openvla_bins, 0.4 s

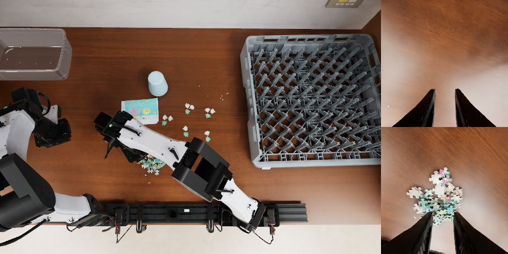R -152 88 838, 11 35 93, 81 -57 12, 25. L -432 43 835, -3 31 95, 94 -32 13, 24. Camera 885, 1 -30 -95

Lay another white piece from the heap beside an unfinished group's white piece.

128 130 134 128 130 128 69 128 128 128 128 128 128 64
